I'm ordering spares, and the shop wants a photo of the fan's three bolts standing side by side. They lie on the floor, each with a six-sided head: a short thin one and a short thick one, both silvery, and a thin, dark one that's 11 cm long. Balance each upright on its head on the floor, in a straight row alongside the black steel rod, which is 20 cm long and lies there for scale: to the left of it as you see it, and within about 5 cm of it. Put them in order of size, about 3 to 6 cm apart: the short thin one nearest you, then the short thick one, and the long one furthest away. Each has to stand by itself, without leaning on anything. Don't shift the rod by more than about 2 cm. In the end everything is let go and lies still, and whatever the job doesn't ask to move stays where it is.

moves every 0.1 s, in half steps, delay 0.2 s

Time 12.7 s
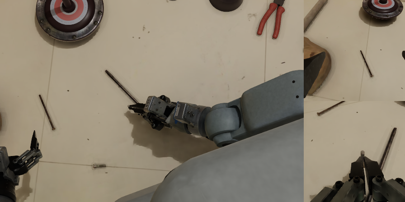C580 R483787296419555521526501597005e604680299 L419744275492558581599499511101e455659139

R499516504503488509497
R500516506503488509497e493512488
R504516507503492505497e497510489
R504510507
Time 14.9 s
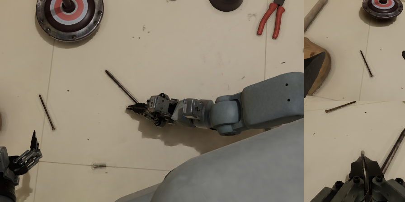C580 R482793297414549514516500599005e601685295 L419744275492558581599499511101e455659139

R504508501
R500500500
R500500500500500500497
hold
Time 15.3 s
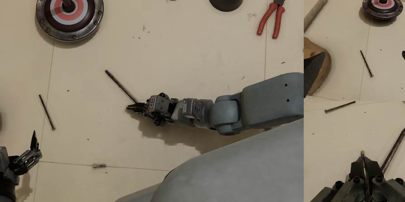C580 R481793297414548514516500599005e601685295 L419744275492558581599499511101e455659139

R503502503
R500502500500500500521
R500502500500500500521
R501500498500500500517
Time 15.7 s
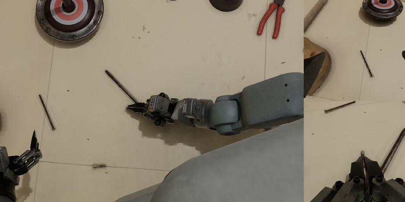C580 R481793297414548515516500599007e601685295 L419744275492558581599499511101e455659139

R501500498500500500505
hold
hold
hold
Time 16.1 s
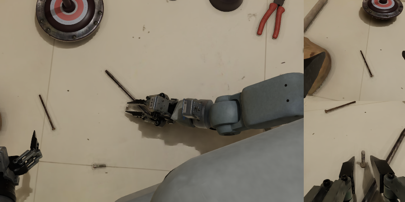C580 R481793297413548514516500599024e602685295 L419744275492558581599499511101e454659139

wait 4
R513490500 L504504499498508499460
R524480497 L509506497496516499460
R541464502500506500500 L512512493494520500460
R547450510501510498500 L516516490491522502460
R549444510499512498500 L520518489491524502464
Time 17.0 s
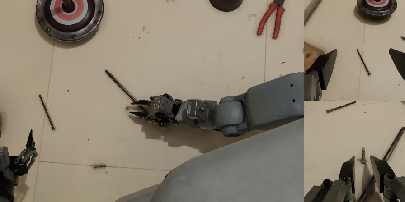C580 R488789297414549517519499598024e608681296 L421745275501561579600499500055e449657140

R550446515498512499500 L524522488491524502476
R553454520498514499500e561466485 L525524487489524501490
R558460528500516500500e560466480 L527522487489524501500
R535474517500510500500 L514514494493514502500
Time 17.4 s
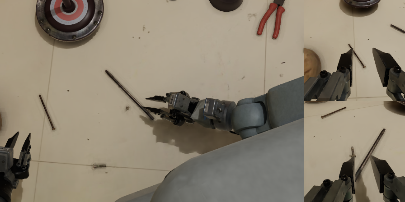C580 R498781300417550523527500596024e618675295 L426748273512565575599499485025e442655141

R535478515498508499500 L519516493493514502500
R548472523498512499500 L526520489489518503500
R566470532501516498500 L529522488489522503500
R537480515500508500500 L518512495494514500500
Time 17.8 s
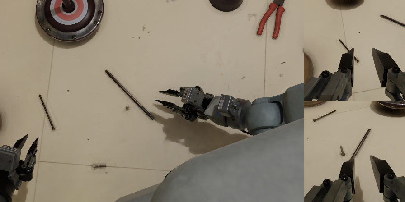C580 R507776304419551530535500594024e626670293 L430752271520570568596500473025e435654144

R535478515498508499500 L518516495493514502500
R549474525498512499500 L524522490488518505500
R566472532498514499500e544462478 L531522488486522504500
R539482518500508500500e529478481 L521512494493514502500
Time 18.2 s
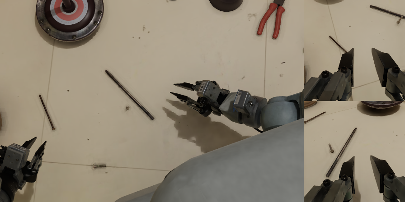C580 R517771309422551536542500591024e632664292 L434755269526575561592499462025e429652147

R539482518500508500500 L520512496493514504500
R547476524498512499500 L526518491489518507500
R567476535499516498500 L531518493488522507500
R538482520500508500500 L525512495493514502500
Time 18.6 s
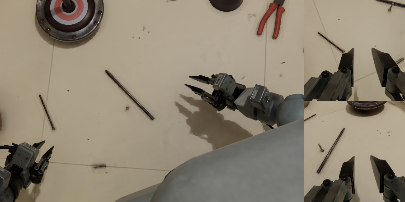C580 R527768313425552541548500588024e638658289 L438759267529580552587500452025e424652151

R537484517500508500500 L520512496493514504500
R549478523498512499500 L526518491489518507500
R566476530499514498500e532458478 L529518492489520509500
R540482520500508500500e523476480 L522510496493512504500
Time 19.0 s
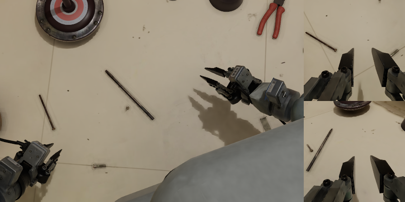C580 R537764318429553546555500584024e643651288 L442762265531585543581500442025e419652155

R538484520500508500500 L522510496492512506500
R549480525498512499500 L523516492489516509500
R566476532499516498500 L531518493489520509500
R539482518498508499500 L521510498494514505500
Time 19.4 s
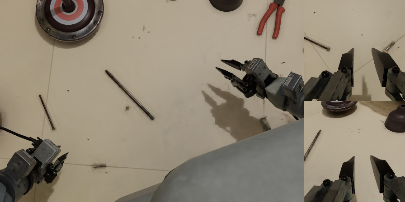C580 R547761323433554551561500579024e647645285 L446766264530589534575500434025e415654160

R539484518498508499500 L522510496494512507500
R551480526500512500500 L521516492490516512500
R565476534501516498500 L529518492488520511500
R540486520499510498500 L520510497494512507500
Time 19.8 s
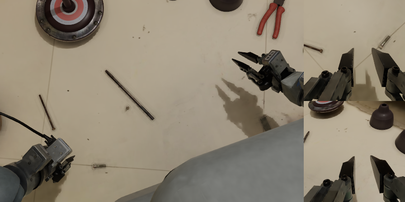C580 R557757327438555556567500574024e650639284 L450769262527593525568500427025e413656165

R538484520498512499500 L520510497494512507500
R549480525498516499500e513472483 L523516494490514512500
R564476532499520498500e514464481 L531518495490518512500
R539484518498512499500 L523508499494512507500
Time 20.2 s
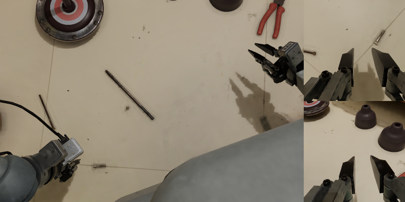C580 R567754332444556562574500567024e652633282 L452772260521596516560500420025e411660170

R524488511500510500500 L523514494492514512500
R521490513498516499500 L528524492488522519500e557574511
R516494509498512499500 L545526490485526521500e601604497
R501496502 L543528490487522521500
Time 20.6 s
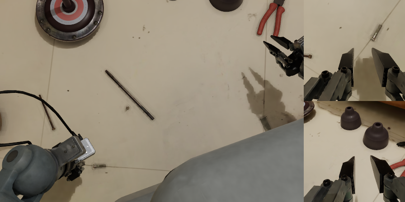C580 R575751336452557567581500558024e654629280 L457777258509599506547501412025e417671176

L534528489489520524500
L529530488488522526500e571560521
L534528489489522524500
L529530488488522526500
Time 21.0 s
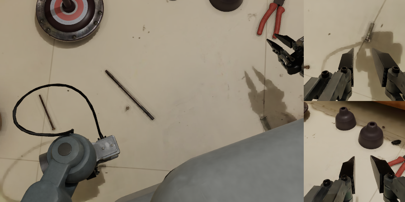C580 R575751336453557567582500558024e654628280 L461781257492600499534501406025e431684178

L524528490492522527500e558538523
L524526490493520523500e561532512
L518520489494514515500
L512518489494510513500
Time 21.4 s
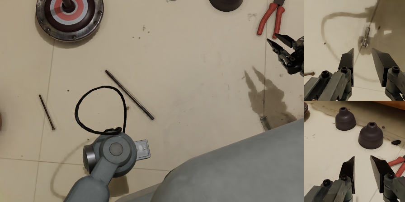C580 R575751336453557567582500558024e654628280 L465786256473596496519502402025e442692182

L504516495497512516500e564516488
L508518494497512516500e583516479
L509518484494508513500
L501516490496508513500
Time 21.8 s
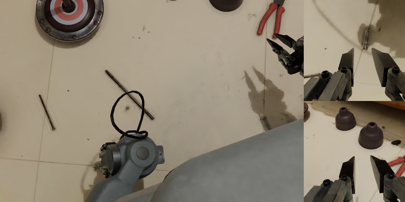C580 R575751336453557567582500558024e654628280 L466789256462592497510501401025e452695182

L499514496498510514500e553506491
L504510495498506508500e545504488
L506508487
L497504495
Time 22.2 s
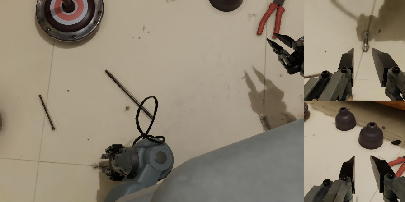C580 R575751336453557567582500558024e654628280 L467791255454589499504501400025e460696180

L499502498
hold
hold
hold
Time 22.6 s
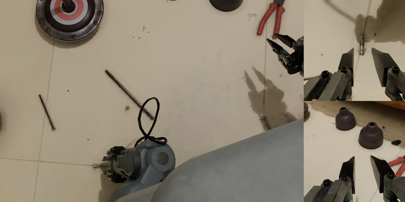C580 R575751336453557567582500558024e654628280 L466792254454589498505500400025e463696179

L496504499
L494510500
L491508502e540498485
L489508501499498502500e554498481
L496512493500494500500
L491510495
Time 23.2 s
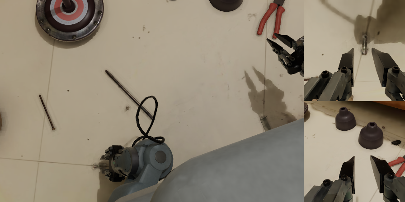C580 R575751336453557567582500558024e654628280 L465793255454589498505500400025e466696178

L492510498e527498493
L492512500500498500500e533498493
L497510495
L495506496
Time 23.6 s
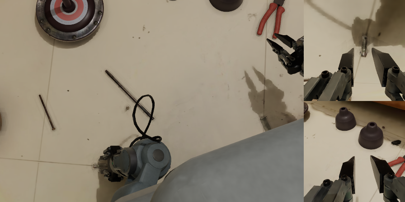C580 R575751336453557567582500558024e654628280 L464795254454589497507500400025e471696177

L500506500
L500506500
L500504500e517500499
L499504502e517500499
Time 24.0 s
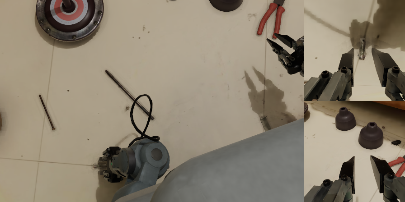C580 R575751336453557567582500558024e654628280 L463796254454589496507500400025e474696177

L502504499
L500504500
L499504502
L499504502
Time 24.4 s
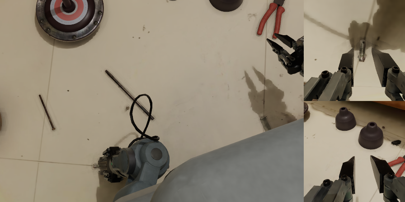C580 R575751336453557567582500558024e654628280 L463797254454589496507500400025e475696177

L499504502
L500500500
hold
L500498500
hold
L500500500500500500476
L499500502500500500476
L499500502500500500486
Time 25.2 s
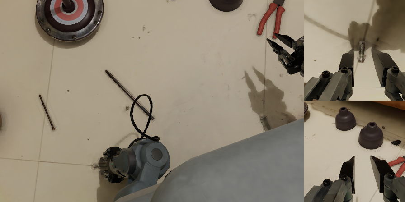C580 R575751336453557567582500558024e654628280 L463797254454589496508500400015e475696177

L500500500500500500495
L500500500500500500495
L500500500500500500495
L501486504502498494495
L502472507501496490495
L499462516502492480495
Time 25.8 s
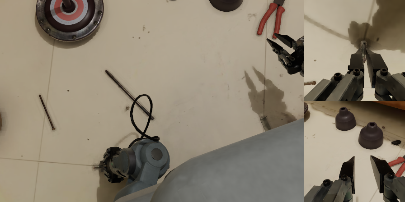C580 R575751336453557567582500558024e654628280 L464796254456590496508499400007e474696176

L503462526505490470495
L497462539507488469495
L499466539508488467495e451502510
L499472546508488467495e441504516
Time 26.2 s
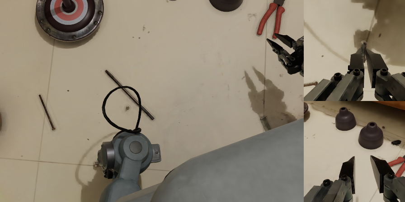C580 R575751336453557567582500558024e654628280 L466790257474597495514499401007e471695176

L491474550509488471495
L499480552509488469495
L500484550509488469495e451500519
L495488551509486469495e440498520
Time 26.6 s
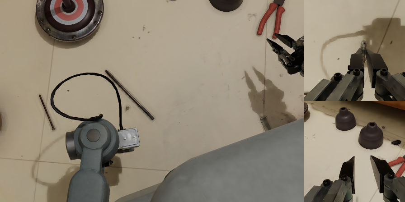C580 R575751336453557567582500558024e654628280 L468786266500600499522499402007e463696179

L492490548509488471495
L498494548511488470495
L498496548511488470495e464498516
L500498548511486470495e456496516
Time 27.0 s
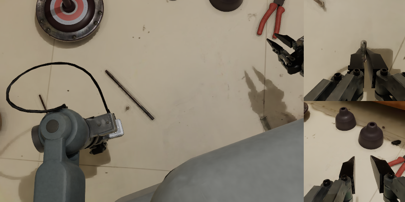C580 R575751336453557567582500558024e654628280 L470783276523597507530500405007e456696182

L495500546510488472495
L501504544511488470495
L499506546514486469495e484502518
L501506544514486469495e480500519
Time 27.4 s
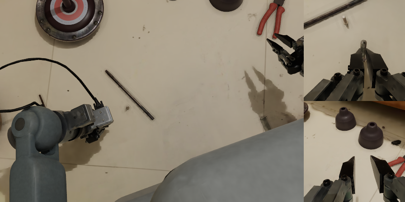C580 R575751336453557567582500558024e654628280 L472782286544588518538500407007e451696186

L497510539512488472495
L501512540513488470495
L503514539514488469495
L500520535515486471495e493506531
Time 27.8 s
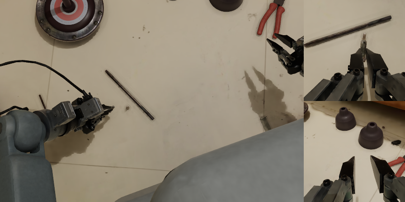C580 R575751336453557567582500558024e654628280 L474782297563571533546501411007e450697191

L501522532514486473495e489504530
L499522510505494483495
L500520506504494487495
L505514512508494486495
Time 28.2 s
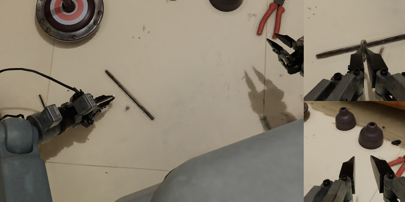C580 R575751336453557567582500558024e654628280 L474785302570557543552500415007e450699196

L503518509508494486495
L499518510506494487495
L498512506502496492495
L499512502502496492495e486498512
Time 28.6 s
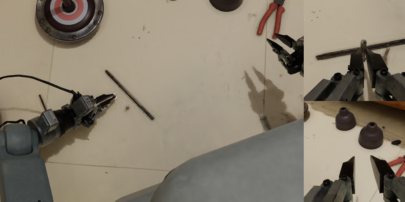C580 R575751336453557567582500558024e654628280 L474787304573547549555501417007e450699200

L501512502505496491495e485498516
L501522496504498493495
L501514496
L501506498
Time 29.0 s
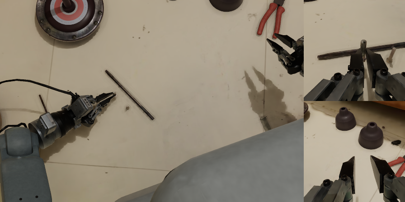C580 R575751336453557567582500558024e654628280 L474789305574542552557501418007e449700204

hold
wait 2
L502508501
L502512499
L502512499
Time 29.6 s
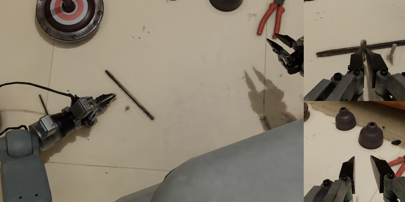C580 R575751336453557567582500558024e654628280 L474790305575541552557500418007e449700206

L502510501
L502508501
L502506501
L502506501e488496505
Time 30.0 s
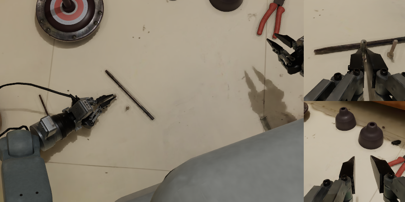C580 R575751336453557567582500558024e654628280 L474791305575541552557500418007e448700207

L502504501e486496506
L499506496
L499506498
L498506501
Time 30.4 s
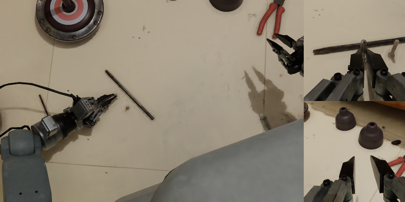C580 R575751336453557567582500558024e654628280 L475792305575541552557500418007e447699208

L499506502
L500506500
L502506501
L502506499
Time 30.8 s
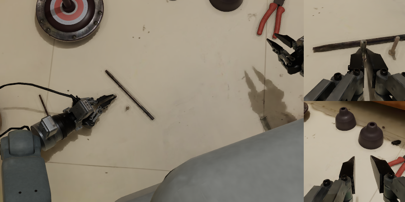C580 R575751336453557567582500558024e654628280 L474793305575541553557500418007e447699209

L501508498
L500500500
L500500500500500500495
hold
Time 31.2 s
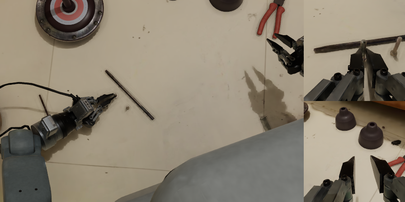C580 R575751336453557567582500558024e654628280 L474793306575541553558500418007e447699209

hold
L501502498500500500519
L500500500500500500519
L500500500500500500515
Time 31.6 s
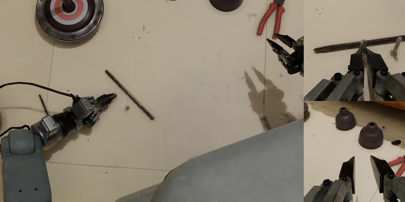C580 R575751336453557567582500558024e654628280 L475793305575540553557501418009e447699209

L500500500500500500505
hold
hold
hold
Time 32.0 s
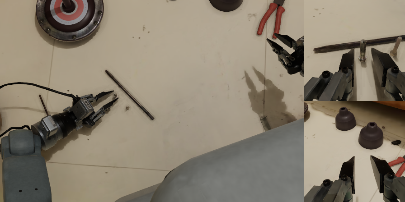C580 R575751336453557567582500558024e654628280 L475793305575540553557501418024e447699208

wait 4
L490492493
L479482485
L470472481497488503500
L468466482496476507500
L479468485495470509500
L486474492493466508500
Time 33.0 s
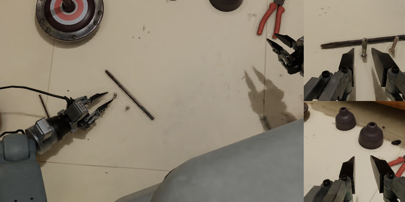C580 R575751336453557567582500558024e654628280 L469789303569543558564500424024e448698199

L489476495493464508500
L492476493494466507500
L489478495494466507500e540480430
L484480497492464506500e537480438
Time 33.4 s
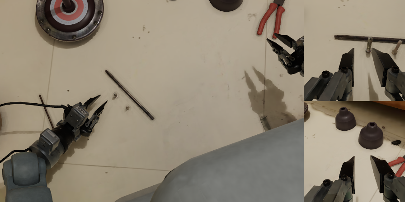C580 R575751336453557567582500558024e654628280 L465785301547552571583500445024e456695179

L489480495490464505500
L493480496493464504500
L487480496493464504500
L483484495491464503500e531482467
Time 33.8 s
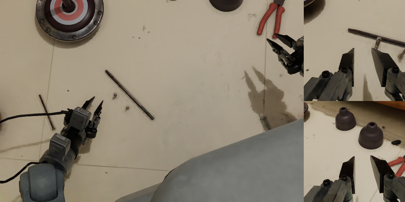C580 R575751336453557567582500558024e654628280 L463783301528558577594501465024e464692170

L482482497489464501500e519484472
L489484495489468501500
L490482497489466501500
L486484498487464500500e529494492
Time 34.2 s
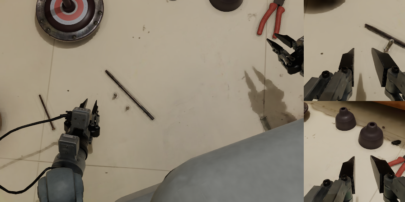C580 R575751336453557567582500558024e654628280 L459781299507565576600500490024e472689165

L480484498488464498500e516498496
L484486497488468498500
L484486497488466498500
L480486498487466496500e530508519
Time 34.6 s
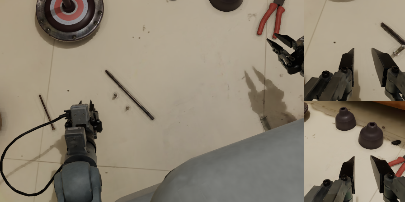C580 R575751336453557567582500558024e654628280 L455779298489572568599501516024e479689165

L471486498485466495500e512514524
L470484503483470495500
L463484504478482489500
L448486501470494487500e239506537
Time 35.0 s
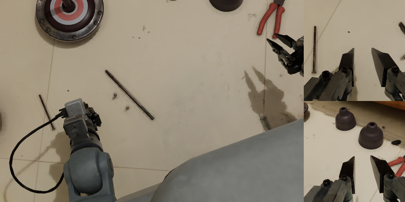C580 R575751336453557567582500558024e654628280 L451778296478583552591499541024e474692171

L429486502467504492500e176478564
L445498496460506486500e190446602
L429508485452506486500e222426628
L412512480450504487500e259408643
